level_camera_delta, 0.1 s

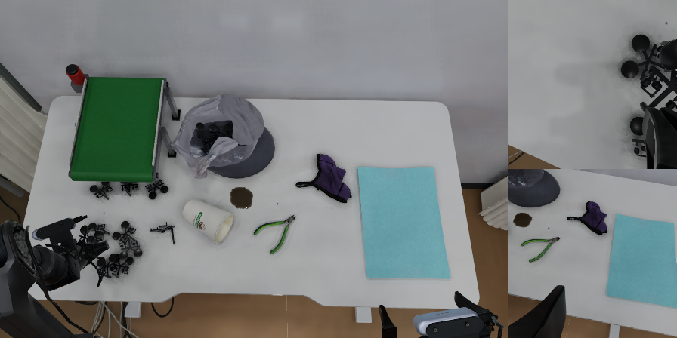R 281 761 48, -9 66 75, 98 -5 17, 125. L -418 1014 192, -19 92 36, 92 3 40, 4. Camera 1116, -1 93 37, 100 1 0

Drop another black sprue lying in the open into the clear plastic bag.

R500500500 L501499495499500499496
